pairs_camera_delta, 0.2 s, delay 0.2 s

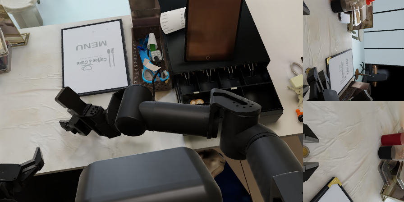R -265 54 946, -69 0 73, 45 -79 42, 36. L -352 118 797, 2 -71 70, 100 0 -3, 107. Camera 891, -2 -48 -88

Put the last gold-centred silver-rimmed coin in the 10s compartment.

R: position x=+0 y=+5 z=+9 rotation rx=+0.1 ry=-0.1 rz=+0.1 grip=+1 | L: position x=+0 y=+0 z=+0
